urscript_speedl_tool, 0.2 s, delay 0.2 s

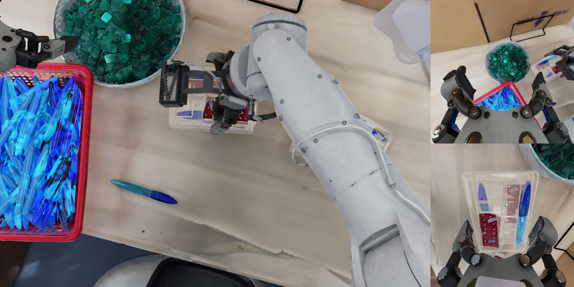R 1 870 221, -34 94 2, 6 0 100, 121. L -251 694 296, 43 59 68, 86 -3 -52, 121. Camera 926, 0 99 16, 100 0 0

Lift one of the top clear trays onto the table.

speedl(in_tool([-0.002, 0.000, 0.001, -0.01, 0.00, 0.01]), a=5) # right
rq_move(13) # right
speedl(in_tool([0.000, 0.000, 0.000, 0.00, 0.00, 0.00]), a=5) # left
rq_move(0) # left
